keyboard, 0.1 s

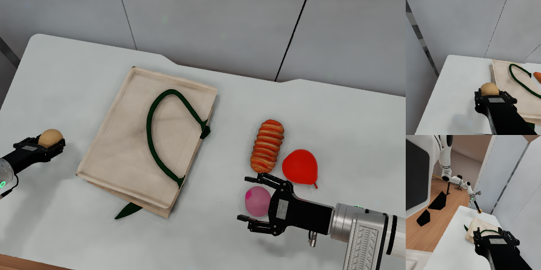R 79 645 117, -88 35 31, 19 -34 92, 62. L -349 818 279, 33 68 65, 94 -20 -26, 53. Camera 932, 0 94 34, 100 0 0

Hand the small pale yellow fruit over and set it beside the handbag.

L> a3 f4 q1 x40
